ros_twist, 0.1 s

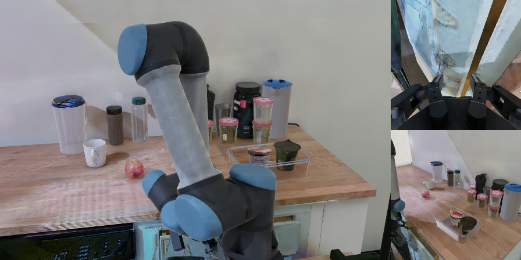R 189 52 -69, 58 -49 -65, 78 11 62, 49. Camera -929 338 710, 92 -19 -35, -20 -98 0

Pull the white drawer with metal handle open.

twist: {linear: {x: 0.034, y: 0.000, z: -0.013}, angular: {x: 0.01, y: -0.14, z: 0.16}}
gripper: {position: 0.049}
